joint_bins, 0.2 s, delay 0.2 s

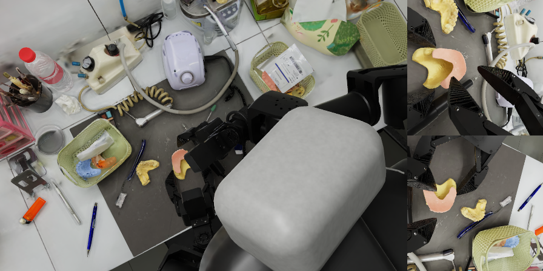R joints -25 -34 72 -132 16 63 40, 267 60 72, 15 53 -84, 97 8 23, 45. L joints 32 36 -42 -120 20 10 37, 238 79 16, 78 -21 -59, -26 -96 0, 68. Camera 146 80 1064, 14 -8 -99, -51 -86 0

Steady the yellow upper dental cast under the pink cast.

128 124 124 127 126 126 130 126 132 131 128 123 127 127 130 224
